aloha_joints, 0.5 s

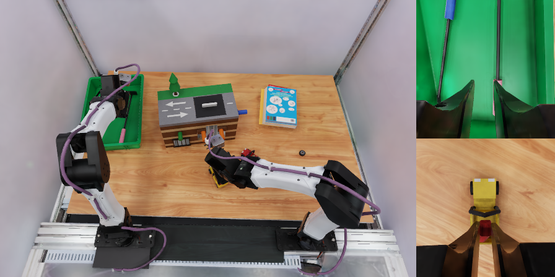R joints 60 91 54 -19 19 27, 216 -12 67, 54 29 -79, 46 -89 -1, 15. L joints 6 103 76 -22 -9 15, 452 386 114, 63 21 -75, 0 -96 -28, 20. Camera -164 19 960, 51 1 -86, 2 -100 0
[0.103, 1.799, 1.321, -0.379, -0.151, 0.266, 0.22, 1.053, 1.589, 0.937, -0.338, 0.325, 0.476, 0.17]

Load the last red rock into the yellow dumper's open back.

[0.103, 1.799, 1.321, -0.379, -0.151, 0.266, 0.23, 1.050, 1.614, 0.921, -0.324, 0.323, 0.485, 0.00]
